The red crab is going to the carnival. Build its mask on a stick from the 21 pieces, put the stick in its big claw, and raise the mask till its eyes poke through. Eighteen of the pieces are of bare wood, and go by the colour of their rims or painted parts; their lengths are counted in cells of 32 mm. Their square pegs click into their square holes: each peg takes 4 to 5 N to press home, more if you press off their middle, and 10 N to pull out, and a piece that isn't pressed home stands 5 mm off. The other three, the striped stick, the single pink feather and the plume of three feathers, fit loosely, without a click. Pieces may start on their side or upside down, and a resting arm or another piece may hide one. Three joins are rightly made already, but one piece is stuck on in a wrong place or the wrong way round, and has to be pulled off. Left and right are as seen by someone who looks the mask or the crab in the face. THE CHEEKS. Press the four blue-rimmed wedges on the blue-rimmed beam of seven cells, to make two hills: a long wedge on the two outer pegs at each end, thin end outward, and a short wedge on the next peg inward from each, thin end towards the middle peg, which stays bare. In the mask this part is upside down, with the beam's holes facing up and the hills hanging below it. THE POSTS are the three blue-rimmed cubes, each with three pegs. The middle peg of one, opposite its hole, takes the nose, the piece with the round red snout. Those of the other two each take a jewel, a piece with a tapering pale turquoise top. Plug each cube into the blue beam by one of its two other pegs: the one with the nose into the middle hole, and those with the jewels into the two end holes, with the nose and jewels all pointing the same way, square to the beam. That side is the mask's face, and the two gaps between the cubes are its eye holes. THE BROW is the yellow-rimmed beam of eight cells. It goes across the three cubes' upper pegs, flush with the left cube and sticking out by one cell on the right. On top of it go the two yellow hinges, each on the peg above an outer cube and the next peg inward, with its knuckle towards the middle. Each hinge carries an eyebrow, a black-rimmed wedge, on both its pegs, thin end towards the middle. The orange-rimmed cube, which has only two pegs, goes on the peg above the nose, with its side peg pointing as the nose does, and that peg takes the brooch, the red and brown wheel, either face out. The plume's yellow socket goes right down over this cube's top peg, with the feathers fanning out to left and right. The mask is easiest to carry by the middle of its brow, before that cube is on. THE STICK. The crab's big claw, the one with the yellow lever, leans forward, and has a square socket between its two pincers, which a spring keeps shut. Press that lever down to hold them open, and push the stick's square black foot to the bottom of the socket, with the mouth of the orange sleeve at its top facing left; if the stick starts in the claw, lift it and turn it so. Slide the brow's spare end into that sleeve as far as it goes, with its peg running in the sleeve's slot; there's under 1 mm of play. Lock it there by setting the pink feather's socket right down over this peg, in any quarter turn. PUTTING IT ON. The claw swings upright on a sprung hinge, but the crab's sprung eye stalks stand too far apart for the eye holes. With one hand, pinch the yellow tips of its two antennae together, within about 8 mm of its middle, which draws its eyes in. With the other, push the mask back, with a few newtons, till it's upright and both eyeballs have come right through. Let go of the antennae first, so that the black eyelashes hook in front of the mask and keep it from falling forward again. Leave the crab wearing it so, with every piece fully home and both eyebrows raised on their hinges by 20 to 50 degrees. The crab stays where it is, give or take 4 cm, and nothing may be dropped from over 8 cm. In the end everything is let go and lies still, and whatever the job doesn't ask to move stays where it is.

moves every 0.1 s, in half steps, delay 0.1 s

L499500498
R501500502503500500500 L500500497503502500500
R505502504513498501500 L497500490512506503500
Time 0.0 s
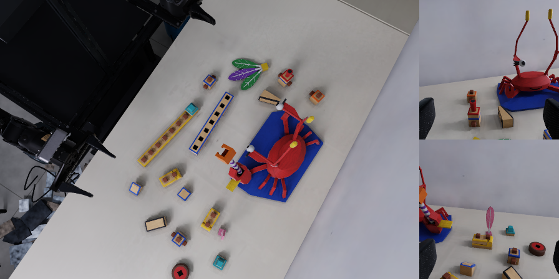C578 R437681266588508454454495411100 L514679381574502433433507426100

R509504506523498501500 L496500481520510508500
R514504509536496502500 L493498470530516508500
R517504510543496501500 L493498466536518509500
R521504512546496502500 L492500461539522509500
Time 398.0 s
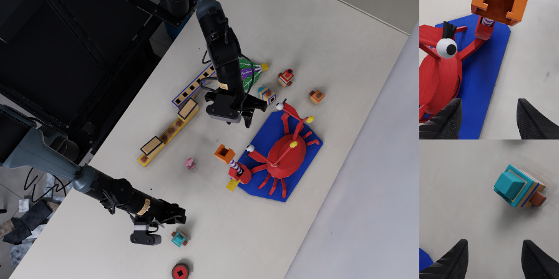C578 R479718237553579469416555499050 L523695304522585453411538527051

R471496467466492507500 L520498545492472516500
R473496465467490506500 L521502546492468516500
R474496464463488507500 L524508554492464516500
R473498463455484510500 L528516559491458519500
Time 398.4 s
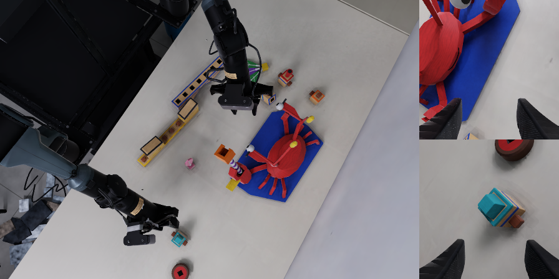C578 R473719232550576458414548484050 L528698314523587456405531511051

R475498461454482511500 L534520562491456521500
R480500465455480513500 L534522554491454521500
R483506470456476514500 L535522549490454520500
R489514478457474516500 L535524546491454519500
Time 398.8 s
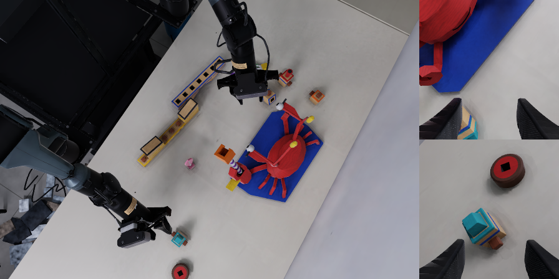C578 R468719227551568447414537465050 L534705324524589461403521487051

R493518483457472516500 L536526543490454517500
R499520491461470514500 L538528542490454517500
R502520496462468512500 L538532542490454517500
R507518507464464511500 L536536540491456519500
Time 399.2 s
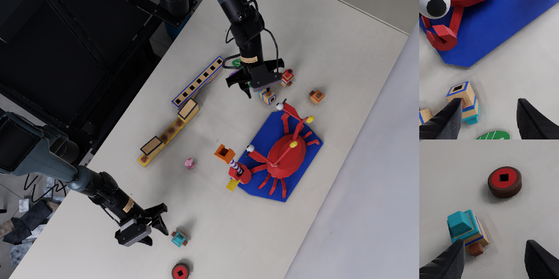C578 R466722225553562442417523449050 L540709331526590464407513466051

R511518512467466509500 L532536538493458517500
R511512512476472505500 L521524526494468512500
R514512517478474504500 L517518520494472512500
R516514518480472502500 L514516517494476509500
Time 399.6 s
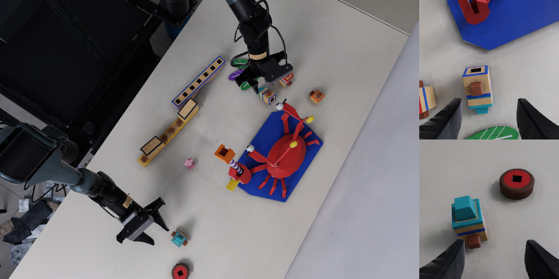C578 R467725227560556443427509432050 L546716338526591468415505447051

R514514519482474503500 L513514515494478509500
R518514514487480502500 L508508511495484506500
R519514509490484500500 L504504505495488504500
R519514506492486499500 L501500502497492502500
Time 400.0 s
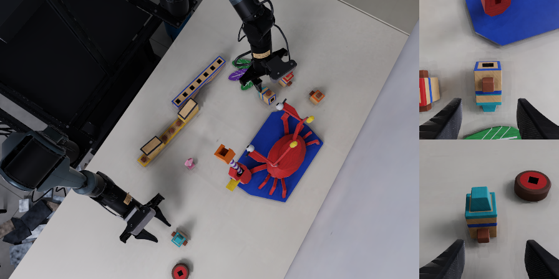C578 R468727229565553446435502424050 L547718340526592469420502441051

R521508505493488497500 L500500500497494502500
R522506499495492496500 L498498501497494502500
R523504494495494496500
R521504495495494496500
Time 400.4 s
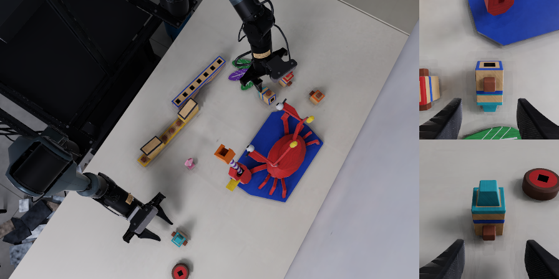C578 R470729230567553448438501422050 L547718340526592469420502440051

R518502497495496496500
R513500498498496497500
R512498499
R512498499 L502496499
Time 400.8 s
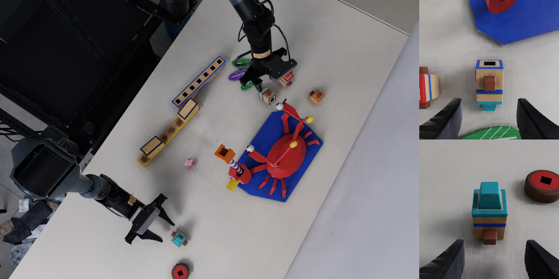C578 R471730229567552448438501421050 L547718341525592469421501439051

R510500500 L502496499
R508500501 L502496499
R508500501 L500496500
R508500501 L500496500
R508500501 L500496500
R508500501 L500496497
R508500501 L500494497
R507502500 L500494497
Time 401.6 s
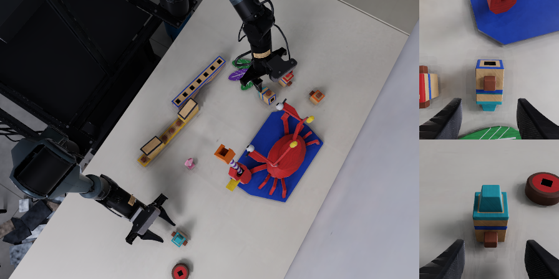C578 R472729229568552448439501421050 L547718341525592469422500438051

R506500501 L500496497
L500496497
L500494497
L502496499
R510498497496500495500 L500496497
R518498494494500495500 L500496497
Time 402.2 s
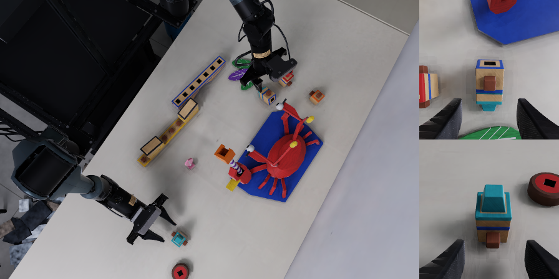C578 R472730229568552448439501420050 L547718341525592469422500438051

R523506488 L500494497
R524512485499500498500 L500496497
R521516485 L500496497
R515514489 L500496497
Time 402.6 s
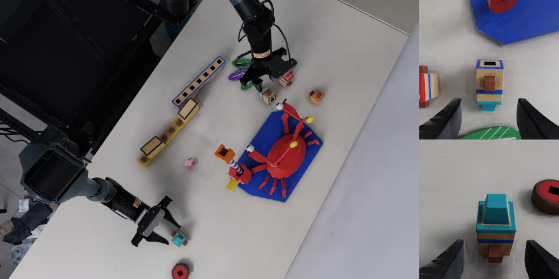C578 R476731227570549448440501420050 L547718341525592469422500438051

R511514495 L500494497
R509514496 L500496497
R510514493 L500496497
R510516493 L502496499
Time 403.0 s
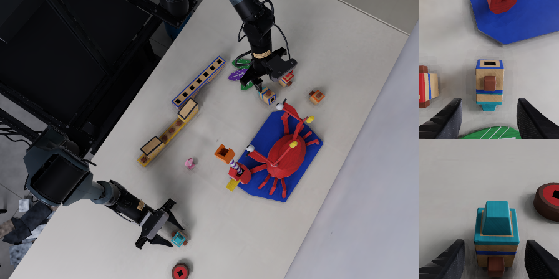C578 R479732225570548447440501420050 L547718341525592469422500438051

R508514494 L500496497
R506512495 L500496497
R504510499 L500496497
R501508502 L500496497
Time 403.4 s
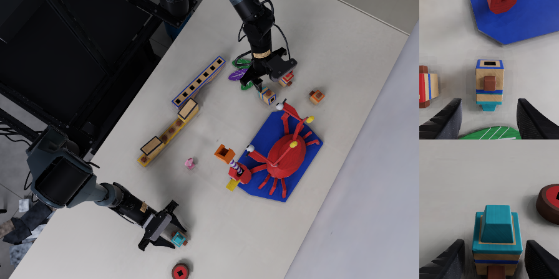C578 R480733224570548447440501420050 L547718341525592469422500438051

R500508503502500503460 L500496497
R497508502502500503460 L500496500
R498506501502500503464 L502496499
R498506501502502503470 L502496499
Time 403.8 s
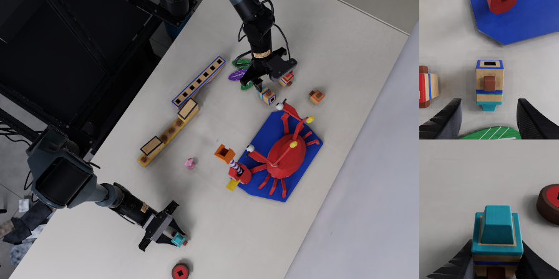C578 R480734224570549448440501420031 L547718341525592469422500438051

R498506504502500503470
R498506504502500503470
R498506504
R498506504
R498506504
R497506502
R497506502
R497506502
R497506502
R497506502
R497506502
R497506502
R497506502
R497506502
R497506502
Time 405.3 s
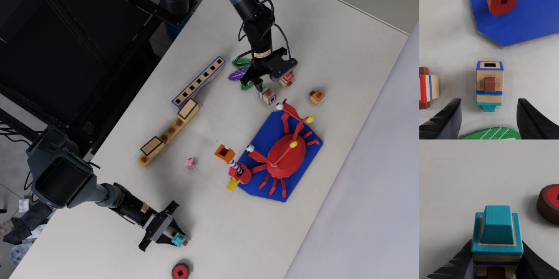C578 R480734224570549448440501420031 L548718340526591468422500438051

R497504502
R497502502
R497492502
R497484502
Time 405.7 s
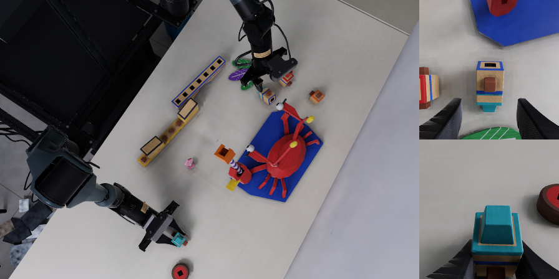C578 R480734224569550448440500420031 L548718340526591468422500438051

R502464506498498501490
R507446510496496501490
R525428524490486500490
R538420536486478501490
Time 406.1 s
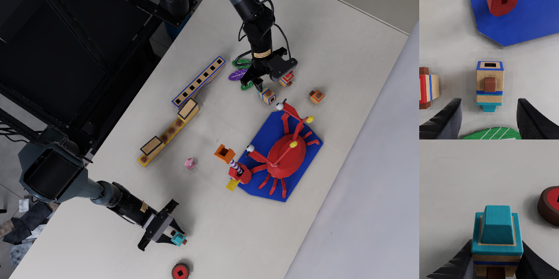C578 R480730225569553450441500419031 L548718340526591468422500438051

R550418553480470502490
R558416564475462503490
R561412572471458504490
R559410576470458502490
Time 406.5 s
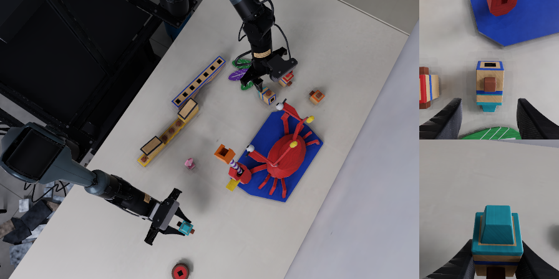C578 R487720234574552457455491411031 L548718340526591469422500438051

R553410578470458502490
R549412578470460502490
R540412580468460501490
R536412580467460502490
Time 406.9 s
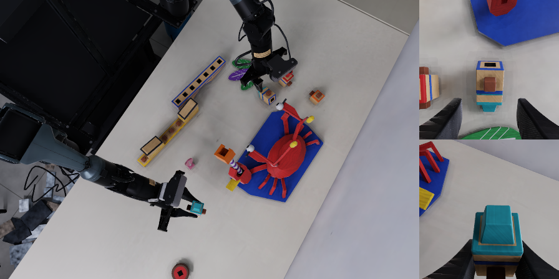C578 R494708247580551468478476405031 L548718340526591469422500438051

R528412581466460500490
R524414581466462500490
R517416582467462499490
R512418582467462499490
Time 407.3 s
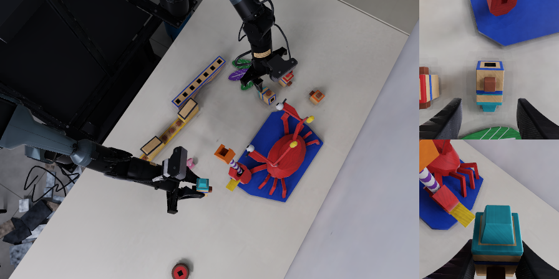C578 R498698261583551479501460408031 L548718340526591469422500438051

R508422580467464499490
R504424581466464500490
R500430579464464501490
R496434574466464500490
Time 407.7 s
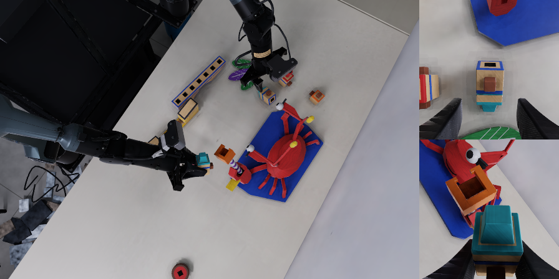C578 R498688276584552489525444421031 L548718340526591469422500438051

R494442571467466502490
R493448569467466502490
R493458566466466505490
R494464563466468505490
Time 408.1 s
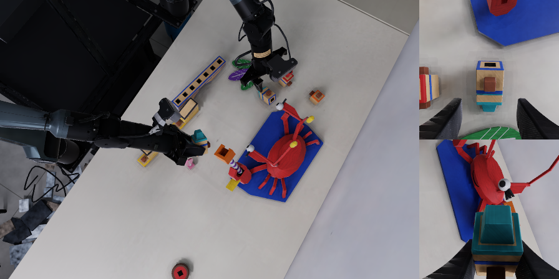C578 R496683286583556495540435436031 L548718340526591469422500438051

R494474561467468506490
R494478556469468508490
R494486553467468509490
R494492553468468511490
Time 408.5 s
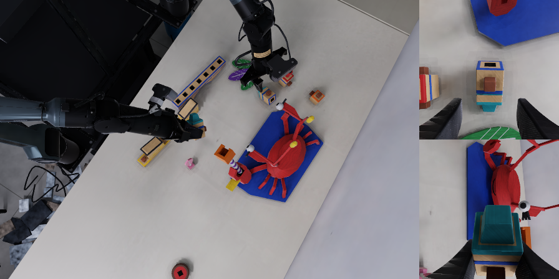C578 R494682295578563499556429458031 L548718340526591469422500438051

R496500552472472513490
R499508550469470515490
R499516547467470516490
R500522544467470516490
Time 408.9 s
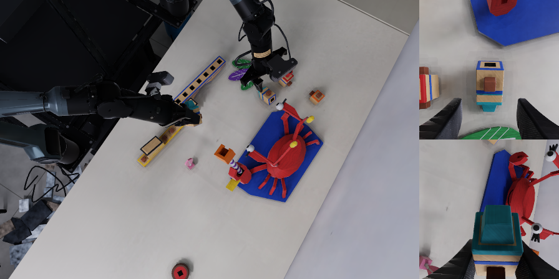C578 R491684305570572500571431484031 L548718340526591469422500438051

R499524543467472516490
R498524541469472515490
R498524541470472517490
R496524540468470518490
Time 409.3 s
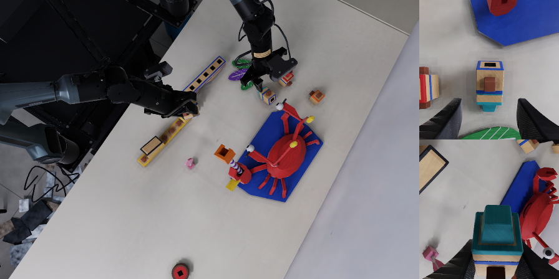C578 R489689311561580497580440507031 L548718340526591469422500438051

R496526540468470518490
R495526538467470516490
R494526536467472516490
R493526535467472516490
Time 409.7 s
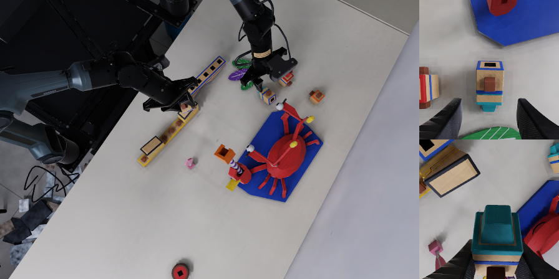C578 R487694317551586491583454530031 L548718340526591469422500438051

R492526533468472518490
R492526533468470518490
R491524531467470516490
R491524531467470516490
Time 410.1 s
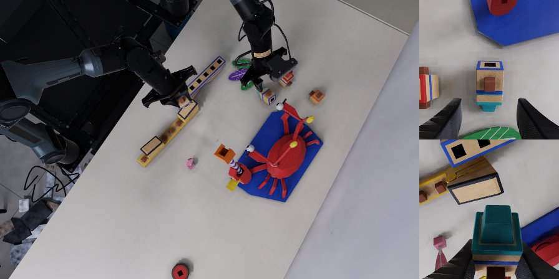C578 R484699321543589483583469547031 L548718340526591469422500438051

R489522530467470516490
R489522530467472516490
R487522527471474514490
R489520523475478510490
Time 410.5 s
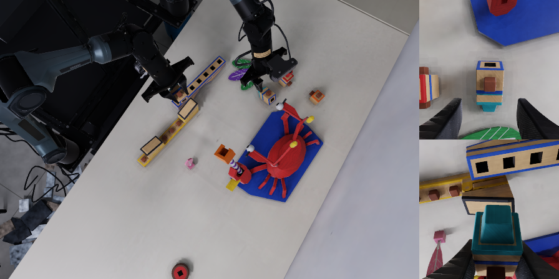C578 R481703326537589473576488564031 L548718340526591469422500438051

R494516516483484507490
R499514513490490503490
R503514510496494501490
R504514509
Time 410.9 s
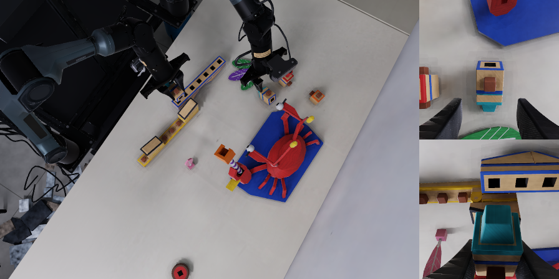C578 R479706328534588468571498570031 L548718340526591469422500438051

R503514508
R503516508
R501518509
R504516509
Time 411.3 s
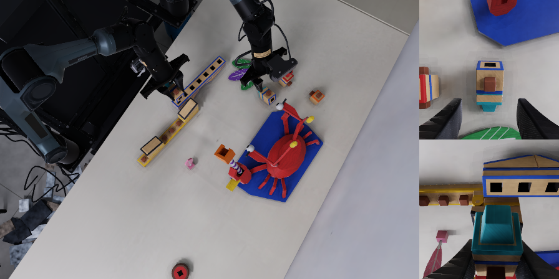C578 R478708329533588467571500570031 L548718340526591469422500438051

R506512508
R507508507
R507506507
R507506507
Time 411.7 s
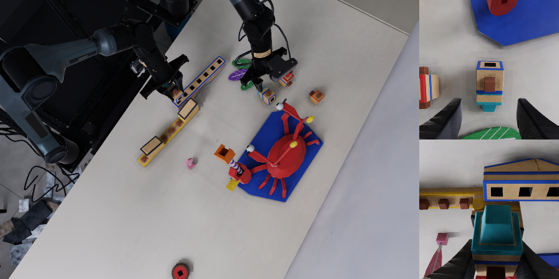C578 R478708329533588467571500570031 L548718340526591469422500438051

R507506507
R506506505
R502504503
R501502502
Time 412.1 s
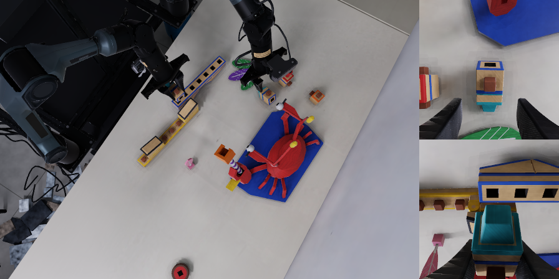C578 R478709330535588468571498571031 L548718340526591469422500438051

hold
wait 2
R503504498499498498490
R505508494
R504518492
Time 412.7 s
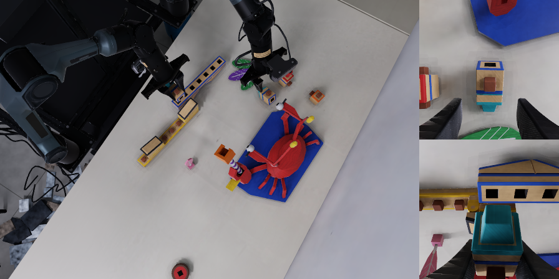C578 R479710329536588468570498572031 L548718340526591469422500438051

R503524493
R500526500
R500522503500498500490
R498516504
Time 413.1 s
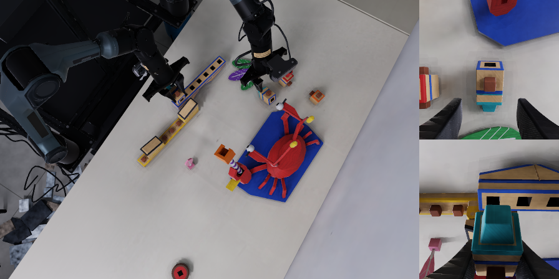C578 R479713329536588468569498572031 L548718340526591469422500438051

R498514504
R498516504
R500512503
R498510501
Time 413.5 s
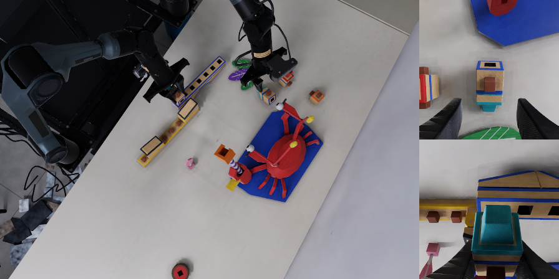C578 R478716330536588468569498572031 L548718340526591469422500438051

R498508501
R498508501
R497506502
R497504500
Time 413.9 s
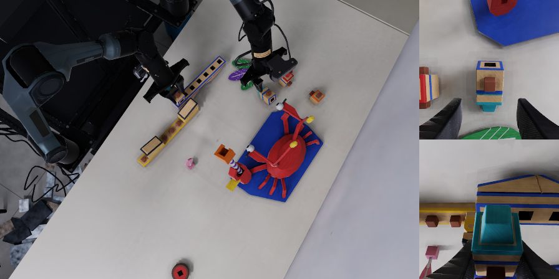C578 R478717330536588468569498572031 L548718340526591469422500438051

hold
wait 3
R499502498
R497502500498502501490
R497502500
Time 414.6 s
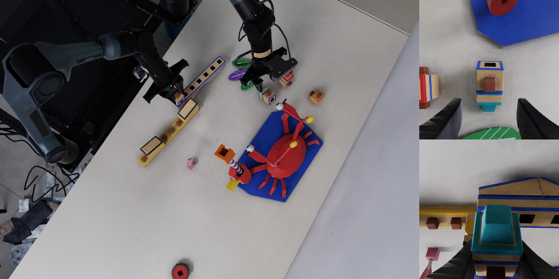C578 R478718330536588468569498572031 L548718340526591469422500438051

R498502497
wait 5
R497502500
R497504500
R497504500500502500490
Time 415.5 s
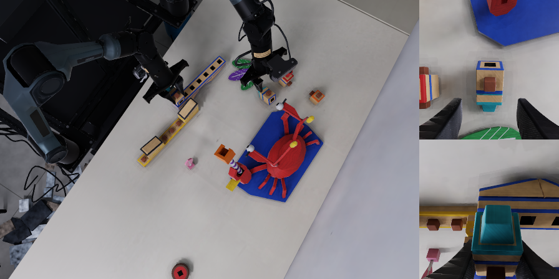C578 R478718330536588467569499572031 L548718340526591469422500438051

R497504500
hold
hold
hold
